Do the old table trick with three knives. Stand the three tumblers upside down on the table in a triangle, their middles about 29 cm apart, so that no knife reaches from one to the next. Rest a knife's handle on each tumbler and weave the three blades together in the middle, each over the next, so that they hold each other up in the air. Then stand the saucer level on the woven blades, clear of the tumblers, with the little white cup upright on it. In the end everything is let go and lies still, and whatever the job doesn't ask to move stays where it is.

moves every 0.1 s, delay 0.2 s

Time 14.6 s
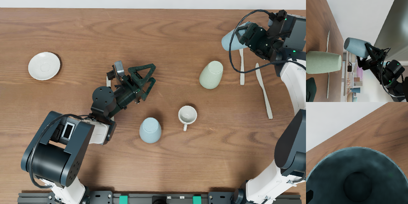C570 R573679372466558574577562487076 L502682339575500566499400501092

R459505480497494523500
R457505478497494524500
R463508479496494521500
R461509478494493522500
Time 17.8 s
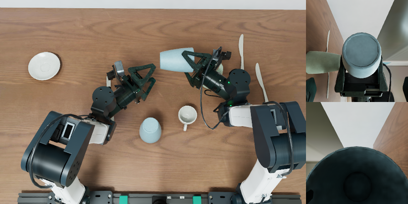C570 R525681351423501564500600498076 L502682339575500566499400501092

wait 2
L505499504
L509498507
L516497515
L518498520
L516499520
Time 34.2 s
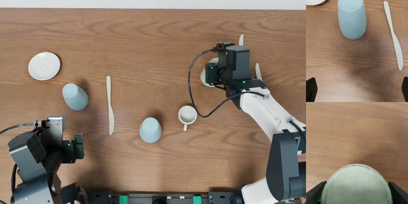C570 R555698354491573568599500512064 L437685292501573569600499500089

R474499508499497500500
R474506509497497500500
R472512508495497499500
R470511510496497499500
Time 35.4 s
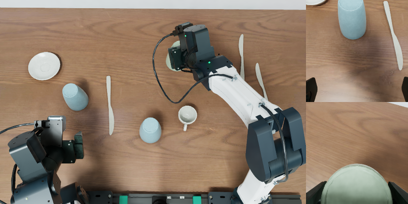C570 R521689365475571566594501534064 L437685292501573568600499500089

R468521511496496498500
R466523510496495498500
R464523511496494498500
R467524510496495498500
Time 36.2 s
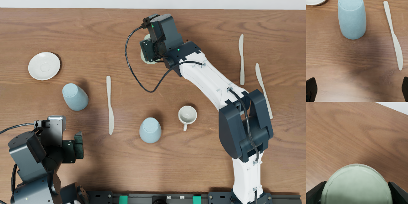C570 R498691373468571562589501545064 L437685292501573568600499500089

R485529502496496498500
R489532500496497498500
R492533499496498497500
R493533499496498498500
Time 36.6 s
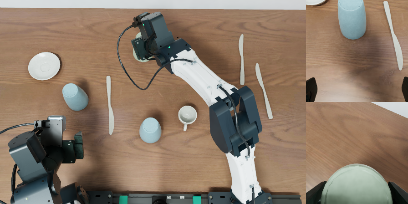C570 R492693375465571562587500549064 L437685292501573568600499500089

R493529500497498498500
R494527500497499498500
R495528499497499499500
R496528499497499499500
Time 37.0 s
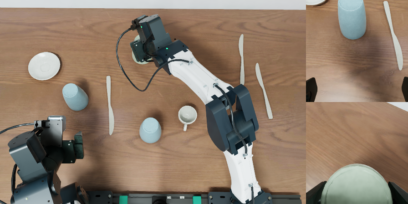C570 R491697375466572560587500550064 L437685292501573568600499500089

R497528498496499498500
R498529496495499498500
R498529497496499498500
R498527497496499498500
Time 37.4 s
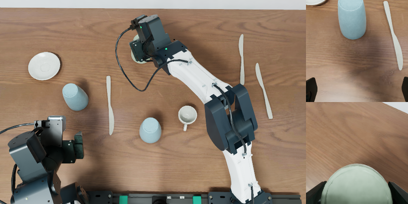C570 R490697376465571561587500550064 L437685292501573568600499500089

R498527496496499498500
R499527496495499498500
R499524496496499498500
R499516497497500499500
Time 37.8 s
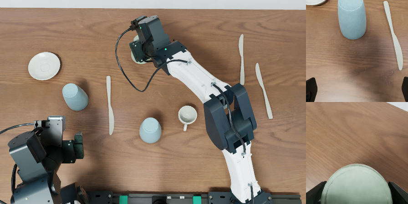C570 R490700376465572560586500550064 L437685292501573568600499500089

R500507497
R500502498
R501502499
R502502499
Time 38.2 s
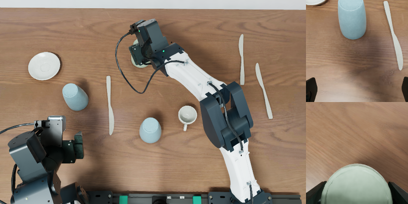C570 R489703375465573559586500551064 L437685292501573568600499500089

R502502499
R501502499
hold
hold
hold
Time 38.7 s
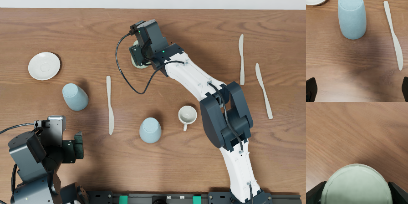C570 R489704375466574558586500551064 L437685292501573568600499500089

R501499500500500500523
R501499500500500500523
R500499500500500500514
hold
hold
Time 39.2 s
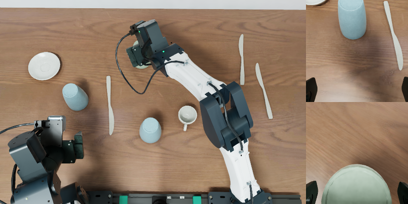C570 R489704375466574558586500551086 L437685292501573568600499500089

hold
R502495497
R504491495
R509479488
R514463483
R524454483501502500500
R531451487502505501500
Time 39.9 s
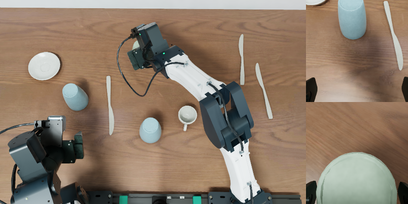C570 R492706371468577555586500551086 L437685292501573568600499500089

R531460492501505500500
R540478497498508499494
R545491500497509498494
R544495500496509498495
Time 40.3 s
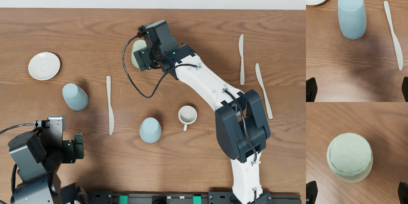C570 R500696366470578555588500548084 L437685292501573568600499500089

R545494501496509498494
R544490502497510498495
R541488501498509499500
R542488501498509499495
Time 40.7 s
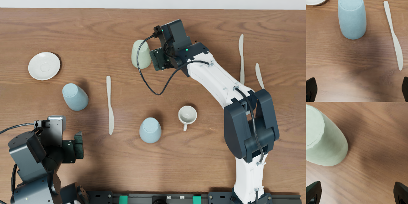C570 R512700366477583551591500541076 L437685292501573568600499500089

R545490501497510498495
R541491501497509498500
R543491501497509499495
R544492501497509499495
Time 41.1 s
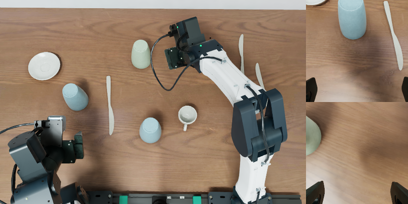C570 R525702366484587547595500532071 L437685292501573568600499500089

R541491501497509499500
R542492500496509499500
R542493501496508499500
R538491504498508499500
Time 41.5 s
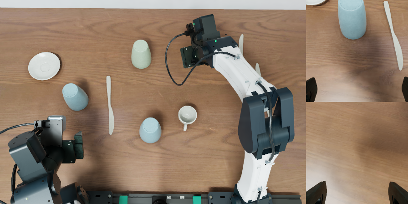C570 R538704366490590542597500523066 L437685292501573568600499500089

R540491506498508499494
R540493507497508499494
R538494508497507499494
R540500508496507499493
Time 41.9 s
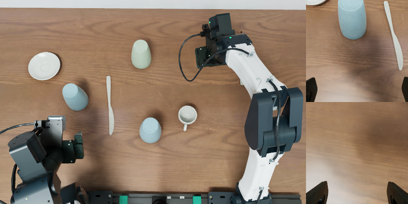C570 R552704364496593535599500512061 L437685292501573568600499500089

R542505506495507499494
R538505505495506500500
R540504505495507500495
R539502506495506500495
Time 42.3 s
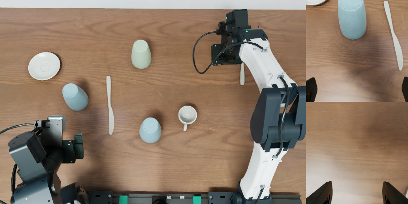C570 R564706364499595530600500504054 L437685292501573568600499500089

R538502506496506500500
R526501506498504500500
R522501505498503500500
R519500504498502500500
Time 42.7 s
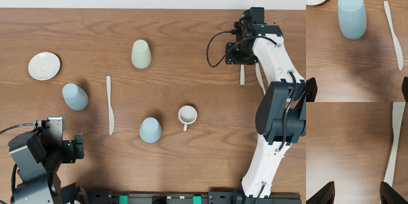C570 R577708365501597523600500494049 L437685292501573568600499500090

R521500505498502500500
R521500504498502500500
R518500504498502500500
R514500504
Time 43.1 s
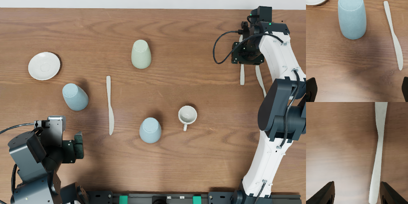C570 R581709365502598520600500491049 L437685292501573568600499500090

R513500504499501500495
R513500504499501500495
R514500504
R513499503499501500500
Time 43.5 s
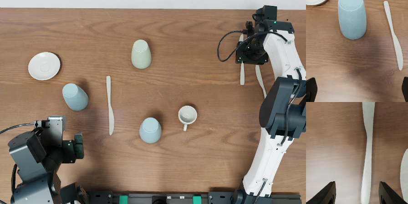C570 R585709365502598518599500489046 L437685292501573568600499500090

R510499502
R507498503
R505498503
R505498503
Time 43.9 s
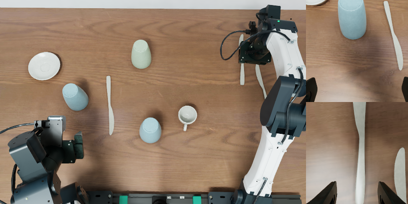C570 R587710365502599517599500488045 L437685292501573568600499500090

R505499503
R505499503
R504499502
R503499501
hold
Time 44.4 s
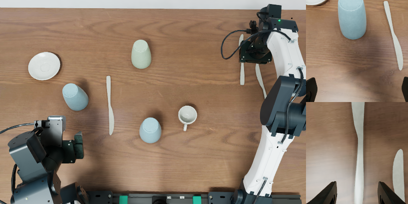C570 R588709365502599517599500488045 L437685292501573568600499500090

hold
hold
hold
R500504501501500499500
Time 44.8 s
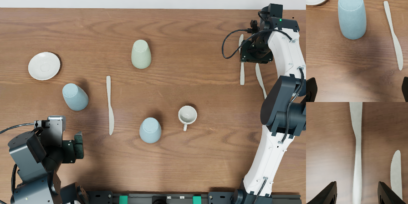C570 R588709366502599517599500488045 L437685292501573568600499500090

R500508502502501499500
R500519502503501499500
R500528497
R499524493
R499521492
R499522492
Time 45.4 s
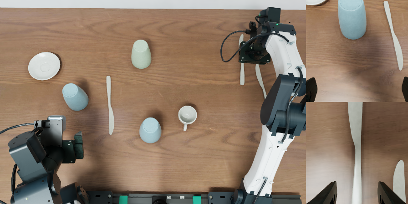C570 R588714368503598521599500488045 L437685292501573568600499500090

R499521490496501500500
R499519490496501500500
R498517491496501500500
R498517491496501500500
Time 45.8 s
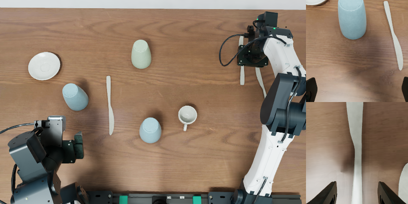C570 R588718367503598520599500488045 L437685292501573568600499500090

R499517491496501500500
R498517491496501500500
R498517491496501500500
R499515491497501500500
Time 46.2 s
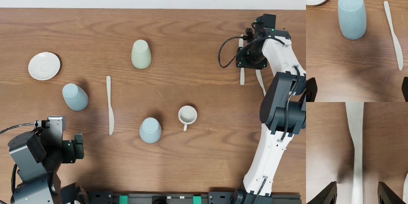C570 R588721366502598518599500488045 L437685292501573568600499500090

R499512492
R499510493
R499510493
R499510493
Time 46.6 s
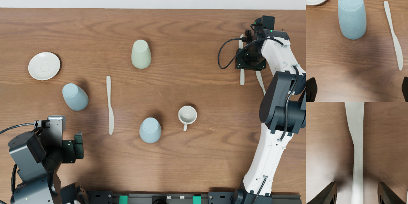C570 R588722366502599517599500488045 L437685292501573569600499500090

R499510493
R499510493
R499510493
R499510493
R499510493498501500460
R499510493498501500460
R499510492497501500479
R499510491497501499490
R500510491497501499490
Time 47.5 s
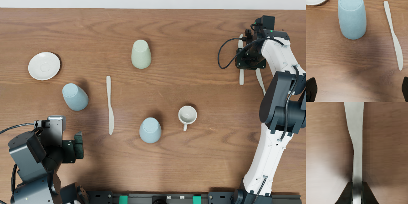C570 R588722366501598518599501488011 L437685292501573569600499500090

R500510491497501499490
R500510491497501499490
R500510491497501499490
R500510491497501499490
R500510491497501499490
R500510491497501499490
R500510491497501499490
R500510491497501499490
R500510491497501499490
R500506492497501499490
R500502493498501499490
R501492496501501498490
R501482498503501498490
R501472500506501498490
R502463503508501497490
R502459506509501497490
R503459508509501497490
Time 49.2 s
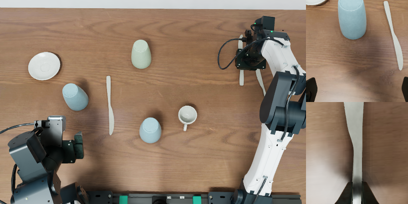C570 R588722365501598518599501488011 L437685292501573569600499500090

R502466506508501497490
R502472505507501498490
R502474504506501498490
R502474504506501498490
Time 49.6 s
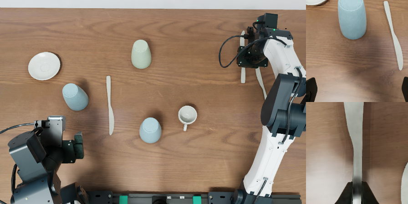C570 R588718366502598521599501488011 L437685292501573569600499500090

R502474504506502498490
R502474504506502498490
R502478503505501498490
R501487502503501499490
R501497500
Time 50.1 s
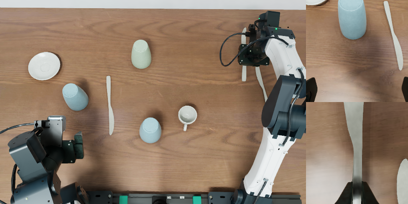C570 R588713367502597525599501488011 L437685292501573569600499500090

R500503499
R500504499
R500504499
R500503499
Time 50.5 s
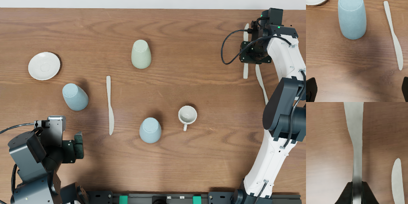C570 R588710367503596527599500487011 L437685292501573569600499500090

R500503500
R500502500
R500502500
R500502500
R500502500
R500502500
R500502500
R500502500
R500502500
hold
R499502500
hold
R496500497500499500490 L498500498500497500500
R492499494500498500490 L495500497500495500500
R480494485499494500490 L488500492500489500500
R471484480500491500490 L481500487501484500500
R475478488503492499490 L485500489501486499500
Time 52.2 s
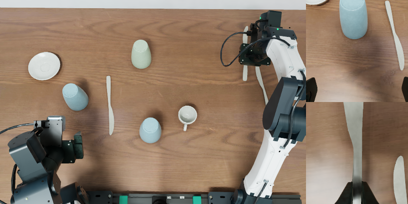C570 R588714364503597523599500487011 L436685291498573568600500503090

R472471489505491499490 L485501489500486499500
R470473485505490500490 L484503487499484498500
R472477481503491500490 L482502486500483499500
R468477481503489500490 L481502486500482499500
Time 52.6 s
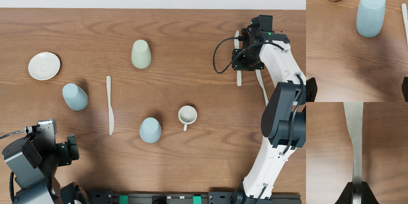C570 R579710358501597523600500495011 L430685288487573568598500518090

R466477480503488500490 L480502485500481499500
R468478481503489500490 L482503486500482499500
R467478480503489500490 L481503485500482499500
R467478478502489500490 L480503483500481498500
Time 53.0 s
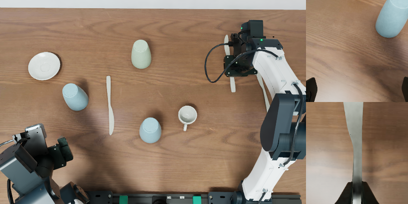C570 R569706352499597524600499506011 L423684284474572564593501536090

R469480479502489500490 L482504484500482498500
R468480477501488501490 L483504485500482498500
R467481474500488501490 L482503485500481499500
R470482475500489501490 L482503485500482499500
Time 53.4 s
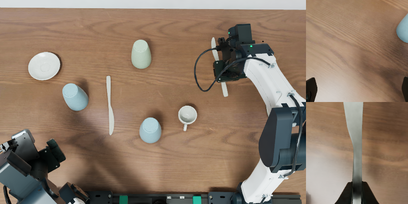C570 R559702346497597525599499516011 L417684280463572559585500552090

R468482475501488501490 L481503485500481499500
R467482474501488501490 L479503484500480499500
R469484474500488501490 L481504485500482499500
R468483474500488501490 L481505486500482498500
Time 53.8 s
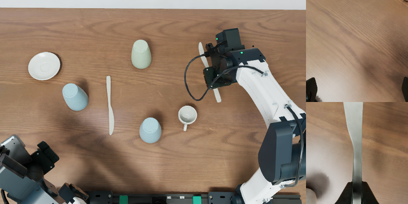C570 R551699339495597524597499526011 L412684276454572552576501565090

R467484473500487501490 L482505486500483498500
R469485474500488501490 L485506487500484498500
R468485473500487501490 L488506490500487498500
R468486472499487501490 L491506492500490498500
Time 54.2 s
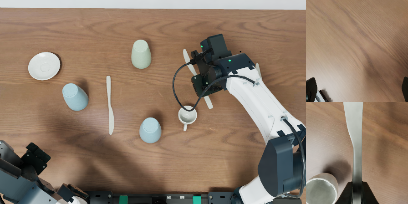C570 R539695331491597522592499539011 L406684272445572544562500578090

R470487473499488501490 L493507493499491498500
R469487473499487501490 L496506494499494498500
R467486472500487501490 L498505496500496498500
R469486475500487501490 L499505498500497498500
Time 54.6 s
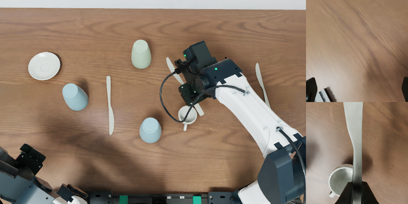C570 R529692323489598519586499551011 L403684270443572539557500582090

R468486475501487501490 L499505499
R467485476501487502490 L500505499
R468484478501487502490 L500504499
R467484479501487502490 L500504499
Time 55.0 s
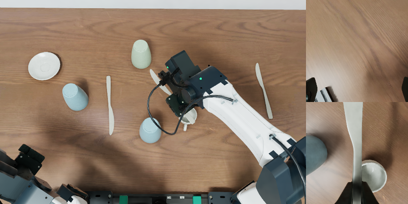C570 R518692315488598515578500563011 L403684270442572538555499584090

R463484479502486503490 L500504500
R465486481501486502490 L501504500
R465491480500485501490 L501504500
R463496480500484501490 L501502499
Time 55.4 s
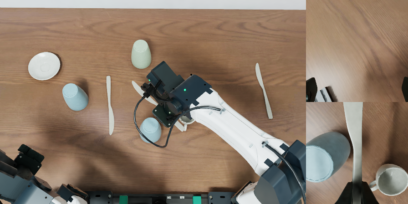C570 R508690307485598514568500574011 L403684269442572538554499584090

R465500480499485500490
R465504480499484500490
R462505481499483500490
R465505482499484501490
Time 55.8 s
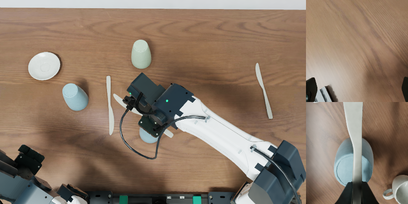C570 R498690301484598511556500583011 L403685269442573538554499584090

R463509482499483501490
R462511483499482502490
R463511485499482502490
R464515484498482501490
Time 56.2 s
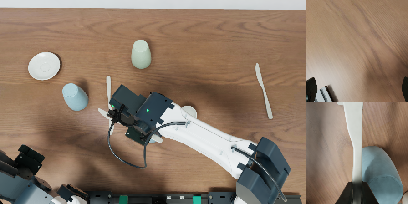C570 R488695295484598508542499591011 L403685269442573538554499584090

R463518485499481502490
R465517487499483502490
R467521486498482501490
R466523488498482502490
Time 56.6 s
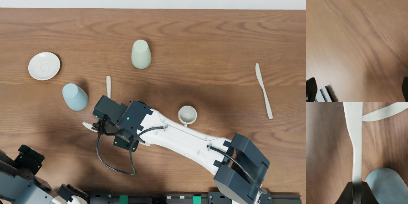C570 R480701291484599505528499596011 L403685269442573538554499584090

R469522489499483503490
R474522489498485502490
R478518490498487502490
R480516492498489502490
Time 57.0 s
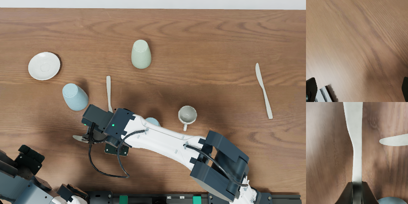C570 R472710289484599503513499599011 L403685269443573537554499584090

R484511493498491502490
R485509494499493502490
R486507494499494503490
R488507494498495503490
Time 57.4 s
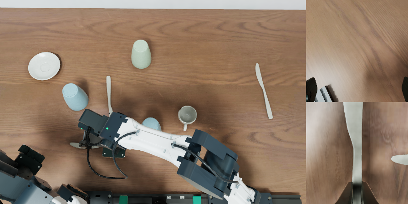C570 R469716288485599501505500600011 L403685269443573537554499584090

R490508494498496502490
R493508494498496501490
R494510493497496500490
R495511492497497500490
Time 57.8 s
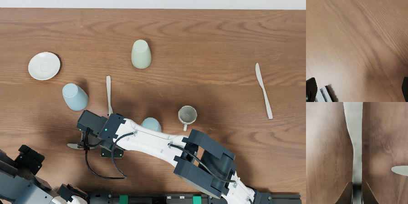C570 R466718288482598502503499600011 L403685269443573537554499584090

R495511493497497500490
R496508492497497500490
R497507492497497500490
R497505492497497500490
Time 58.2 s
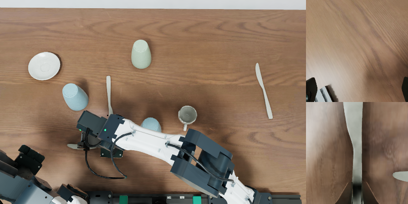C570 R466720288483598502502499600011 L403685269443573538554499584090

R497505492497497500490
R498505492497497500490
R498505492497497500490
R498505493498498500490
